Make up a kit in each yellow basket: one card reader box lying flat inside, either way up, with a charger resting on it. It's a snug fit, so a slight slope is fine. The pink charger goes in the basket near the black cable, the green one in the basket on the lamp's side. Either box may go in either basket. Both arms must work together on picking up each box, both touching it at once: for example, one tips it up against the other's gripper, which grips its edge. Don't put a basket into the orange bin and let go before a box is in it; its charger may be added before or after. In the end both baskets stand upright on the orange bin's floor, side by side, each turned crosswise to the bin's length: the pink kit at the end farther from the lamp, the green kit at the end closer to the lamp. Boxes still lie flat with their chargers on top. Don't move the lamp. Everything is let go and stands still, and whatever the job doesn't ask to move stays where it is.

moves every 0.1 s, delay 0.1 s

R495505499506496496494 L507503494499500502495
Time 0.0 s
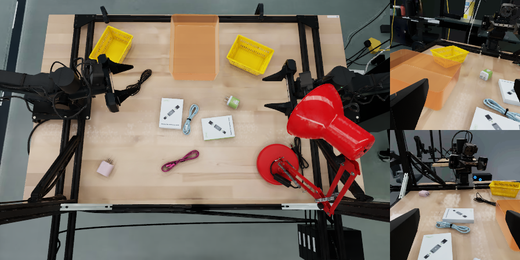C577 R551688324400503496497504600080 L451692337596509527528486405080

R491511498513491491494 L514506489499499505495
R484519497523484484488 L528511479498498509488
R480525496529479480488 L538514471497498513488
R478527496532477478488 L547516464496497514488
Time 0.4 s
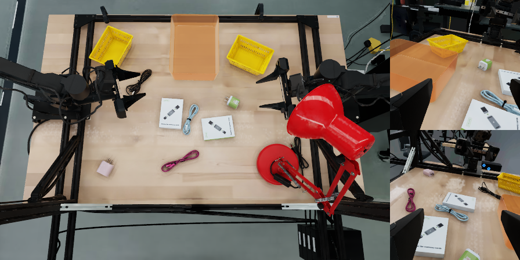C577 R545694323405525482476478595066 L461697330593522528531488406067

R478529496532477477488 L550519462496497516488
R478528497532478478488 L551518461495497516488
R478528498532478478488 L550519462496497516488
R478529498532478477488 L550520461496497517488
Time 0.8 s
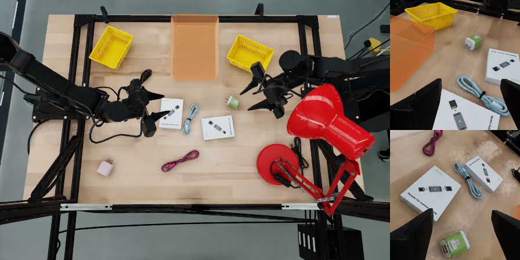C577 R537707321427563475439455565049 L480707315583546530538491408051

R479529498533478477488 L551519461496497517488
R479528499532478477488 L551518460496497516488
R479527499532478477488 L550518460496498516488
R484521500525483482488 L547518462496498516488
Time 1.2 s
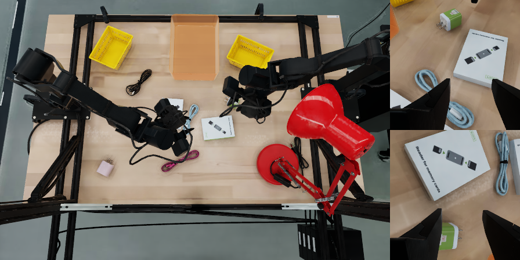C577 R528718320457590492411459519032 L500716301568566530543497410034

R489516501518488488488 L545516465496498514488
R495508501508495494488 L532511474497498510488
R499503500503498498488 L522507483497499507488
R501501500500500500490 L511502491498499503488
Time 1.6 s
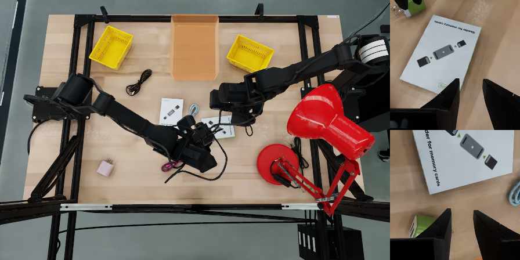C577 R525722320467594502406467503014 L513723291556578529546501411018

R500500500500500500492 L505499496499500500490
R500500501500500500494 L502497498500500499493
L502497499500500499495
L502497499
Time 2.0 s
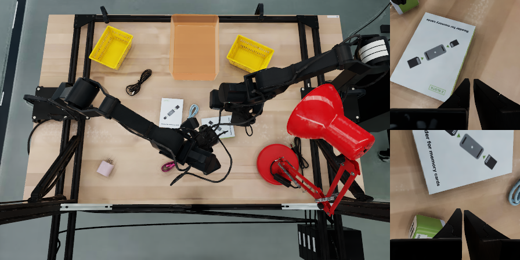C577 R525722320466594502406466503000 L514723290555579529546501411000

L502497498
L501498499
hold
hold
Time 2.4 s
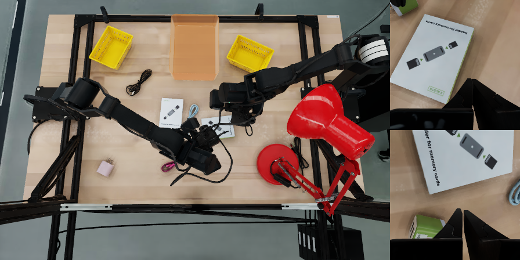C577 R525722320467594502406466503000 L515723290555578529546500411000

hold
R498508501 L500509501
R496517503 L500518502
R497522502 L500524501
R499522499 L500525501
R501517498 L499519502
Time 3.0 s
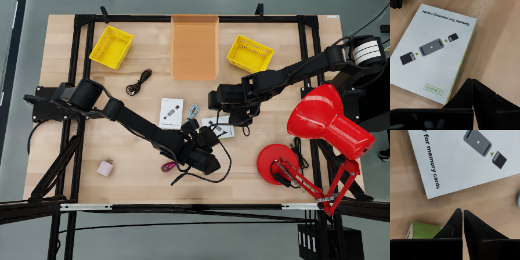C577 R524730321466594502406466503000 L515730290555578529546500411000

R501513499 L498513501
R504507496 L495507504
R506503493 L493504507
R509500491 L491502508
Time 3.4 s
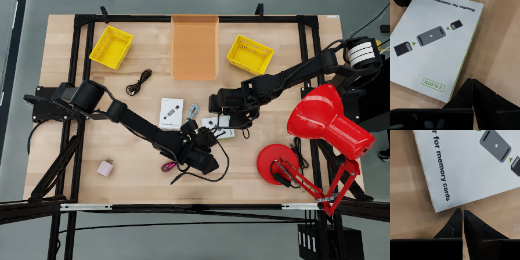C577 R526733319467594502406467503000 L513734292555578529546500411000

R510500492 L490500507
R511500490500496499500 L488501509500499500500
R512501488500491499500 L488501511
R511500485500485500500 L488501515501498499500
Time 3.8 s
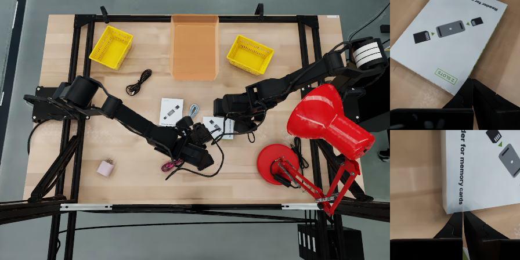C577 R530733316467594501406467499000 L508734296555578529547500412000

R510500482500482500500 L490501518
R507499480500481500500 L492501519501498499500
R505500481500482500500 L494501520
R502500483501484501500 L497500517500498499500
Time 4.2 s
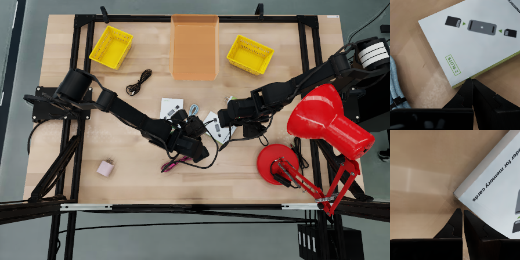C577 R534733308468594492409467475000 L505734303555577532549501413000

R500500485500486501500 L500500514
R499500489500490500500 L500500510
R499500493500493500500 L500500507
R501495498500496500500 L499496502
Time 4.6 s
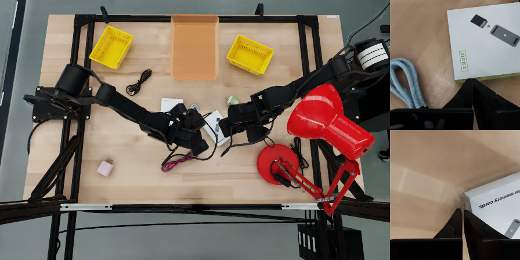C577 R534733304469594488414467461000 L505734308556576533550500414000

R503491502 L497491497
R502483507500498500500 L497484492502499497515
R500478511500496500500 L499478489503498494515
R496478517500493500500 L503482482504497492529
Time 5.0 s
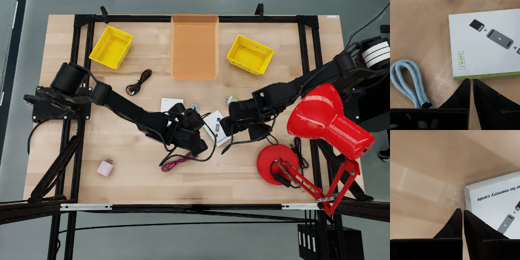C577 R535727306470594486415467458000 L504728305558574535551501414013

R492481522500492500500 L505489475505497491520
R492487519500493500500 L505495479505498492529
R494492514500494500500 L503499486504498494519
R497497505500497500500 L501501494502499497511
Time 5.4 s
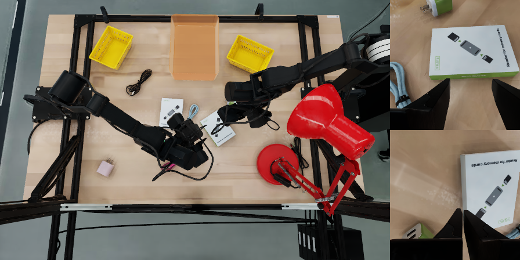C577 R532722313472594483420467450000 L506725298564565541554501416048

R499498501
hold
hold
hold
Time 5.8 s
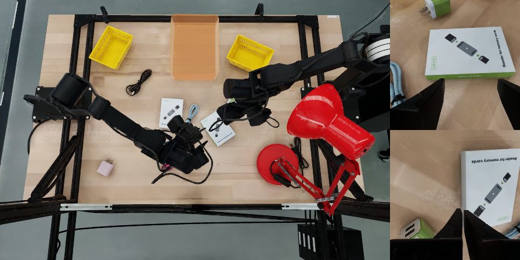C577 R531722313472594483420467449000 L506725297565564542554500416050

hold
R496511499500498500500 L504509501500497500500
R492521498500495500500 L508518501500495500500
R493525498500497500500 L509521502499496500500
R496523498 L507519503
R497517498 L506514503
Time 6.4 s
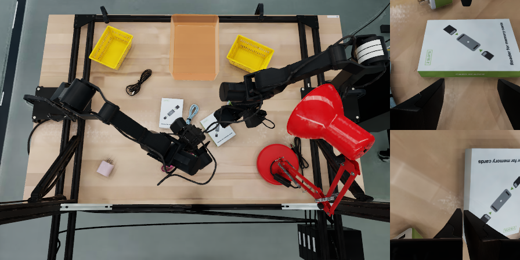C577 R529730313473594482422467447000 L509732298563564545558500419050

R497512498 L504509502
R494506496 L503503500
R493502495 L503501501
R491499495 L502500500
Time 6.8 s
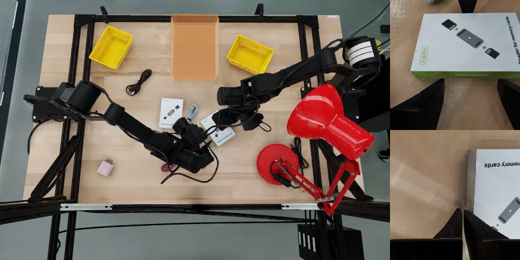C577 R527733311473594482422467447000 L510735299563564545558500419050

R491500495
R494498496
R495495498 L501499502
R495490498498499505500 L501498503
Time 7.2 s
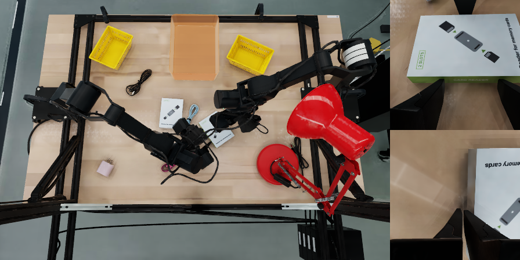C577 R527734311475595483421470447000 L510735298563564544557500418050

R494486497495499509500 L501498502
R495484497493500512507 L502498502
R495483497492500514507 L502497502
R495483497491499515516 L502496502
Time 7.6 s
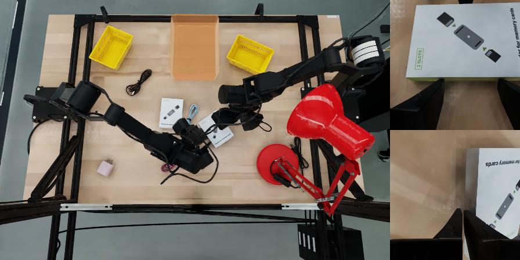C577 R526729310463590476426456450002 L510735298562565543557501418050

R494483497491499515514 L502496502
R494486497491499514520 L503495503
R493487496492499514514 L503495502
R493489495492499513519 L503495502
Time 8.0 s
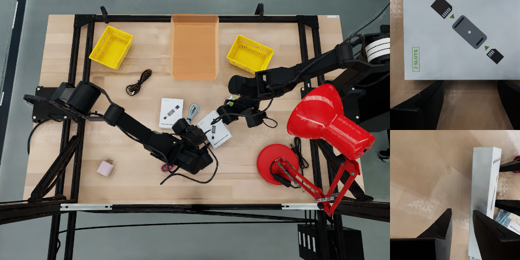C577 R524724309447577464436437456024 L509735297562566543556501417050

R492490495492500513512 L504495503
R491490494494500509507 L504496503
R491491494497500506500 L503496503
R491492494 L503498502
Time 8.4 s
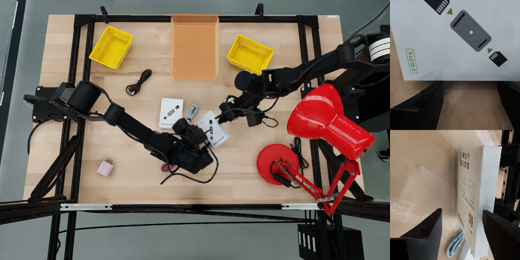C577 R520719307437565458446424463036 L510735298562566543557501418050

R492493494 L503500502
R493495495 L502501501
R493495495 L499504499
R496497497 L499504500
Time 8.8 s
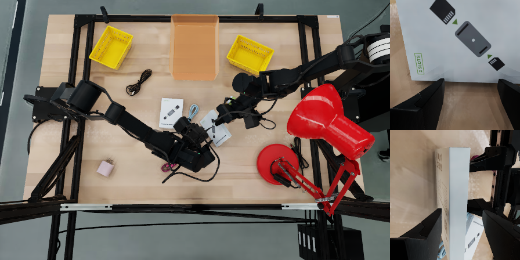C577 R517717305437565458447424463036 L511734299563564545558500419050

R498499499 L501503501
R502504502503500494500 L501503500
R504509503506500489500 L500502500
R503510503507500490494 L499502498
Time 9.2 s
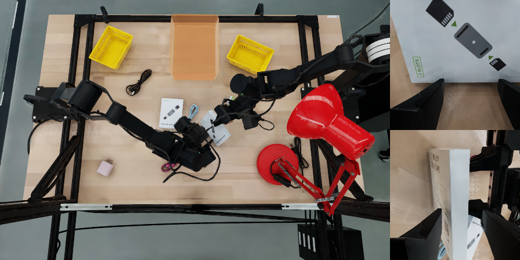C577 R518718305442571461441430460036 L511735300563564545558500419050

R503512502506500491494 L499502499
R500508501504500494488 L499502498
R500505500503500495490 L499502499
R500503500502500497488
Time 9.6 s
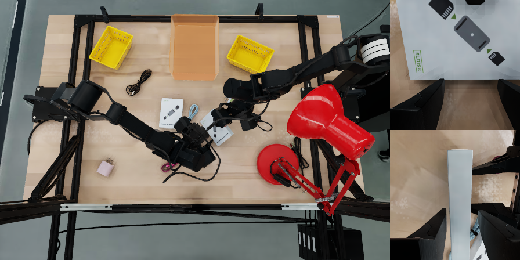C577 R519722305449579466435439455023 L511735299563564545558500419050

R500501500501500499488
R500500500500500500490
R500500500500500500493
R499500500500500500494
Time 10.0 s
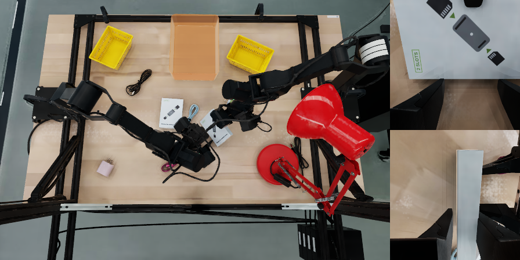C577 R519722305450580466434440455016 L511735299563564544558500418050

R499500500500500500494
R500500500500500500504
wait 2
R502488501 L495490497
R505477503 L490480495
R509468513499510500500 L470476502491494501494
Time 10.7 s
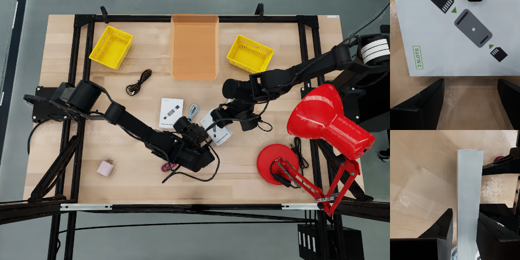C577 R519718306450580466434440455016 L509732298562564544558501418050

R513467521498521498500 L453479512481487503494
R515475530497535497500 L440487524472480505488
R515483536496543496500 L436493530468478506488
R516488539496547496500 L435496533467477507488
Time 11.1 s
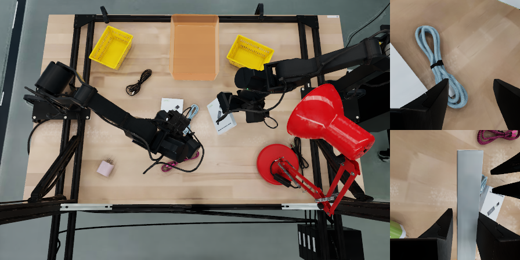C577 R524707317442581487420441488016 L487725306549580534576479439036

R516487538496547496500 L435496531467477506488
R517487538496547496500 L437496529468477506488
R517486538496547496500 L440496528469478506488
R517487539496547496500 L456496521477484504488
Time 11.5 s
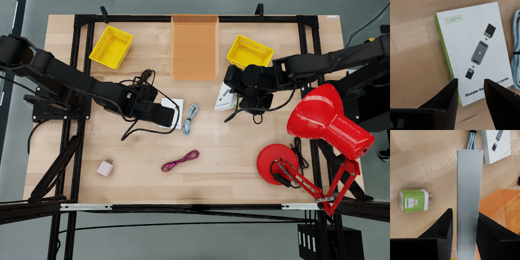C577 R530701332449584520427446542016 L462723318536593508592466480020

R517486538497546496500 L470497513484489503489
R518490538497546496500 L486498506493495501491
R519493537497547496500 L496499502498498500494
R518501536496547496500 L500499499500500500495
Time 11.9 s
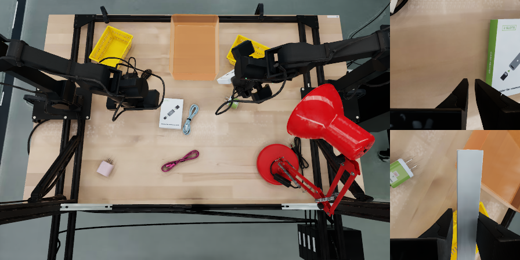C577 R536697348475587542466451580016 L454723321534594499594466493003

R518505535496547497500
R518510535497546496500
R518513534497545496500
R515512526497536497500
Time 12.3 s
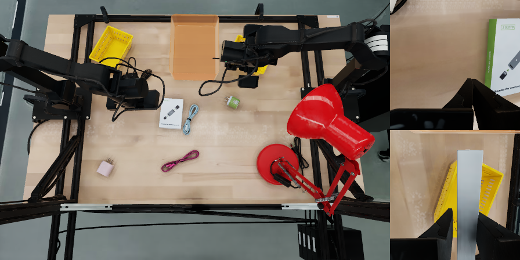C577 R543700362509589544519455587016 L454722321534594499594466494000

R510509519498527498500
R505505509499513499500
R502501503500504500500
hold
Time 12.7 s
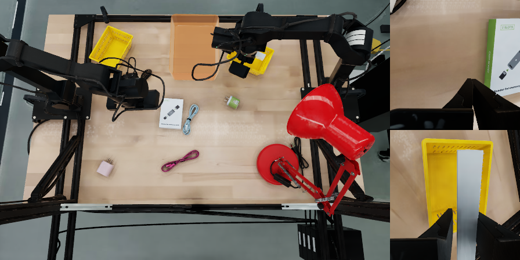C577 R546703367520590539539456581016 L454722321534594499594466494000

hold
hold
hold
R503508503504500497500
R506515506507500495500
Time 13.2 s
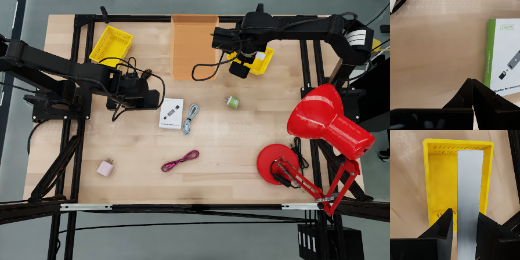C577 R546703367521589541538454580016 L454722321534594499594466494000

R508523510512501493500
R509527512515501492500
R508526511514501493500
R507523510511501494500
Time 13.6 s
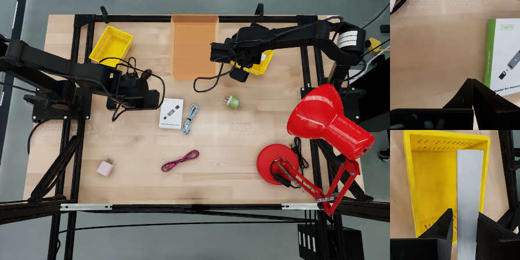C577 R549713371529577556533437570016 L454722321534594499594466494000

R505518507506501496500
R504515505503500498500
R502512504
R502510504
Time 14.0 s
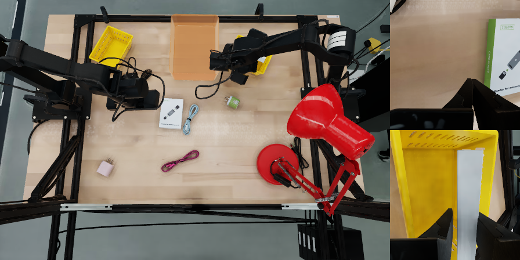C577 R551719374531573560532432566016 L454722321534594499594466494000

R502506504501500499514
R503502504501500500513
R502500503500500500509
hold
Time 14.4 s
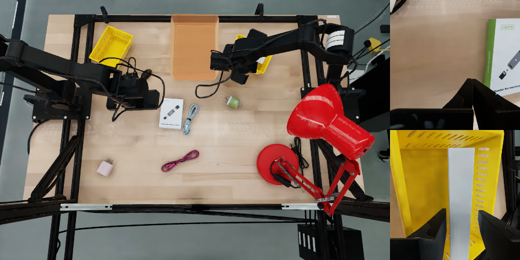C577 R552721375532573561532431565028 L454722321534594499594466494000

hold
hold
hold
R497498495498500501500
R495497490496500502500
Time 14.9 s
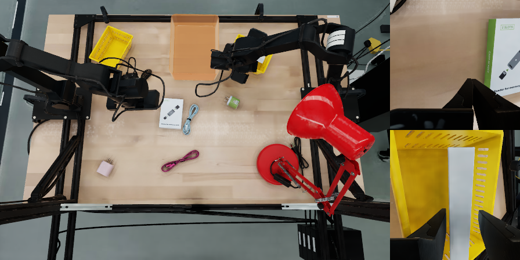C577 R551721375531573560532432566028 L454722321534594499594466494000

R493495487495500503500
R492495486494500503500
R493487487492500505500
R494480489490500506500
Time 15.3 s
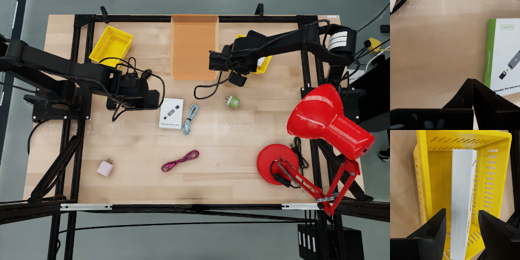C577 R548718369528580554535440572028 L454722321534594499594466494000

R481479480488495513500
R467482470486490520500
R453497459489486526508
R446510454493484528508
